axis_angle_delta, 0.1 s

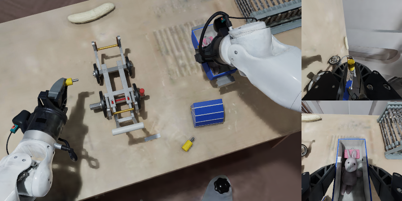R 606 -267 100, 50 4 -87, 8 -100 0, 70. L 591 136 141, 87 -43 -24, 25 -2 97, 17. Camera 175 26 1003, 35 -9 -93, -26 -97 0

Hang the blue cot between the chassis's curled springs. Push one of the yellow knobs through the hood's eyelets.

right position: -0.3 2.1 0.5; rotation: 0.04 0.17 -0.98 0.7; gripper: 5.5
left position: 0.0 0.0 0.0; rotation: -0.72 -0.46 0.52 0.1; gripper: 0.2
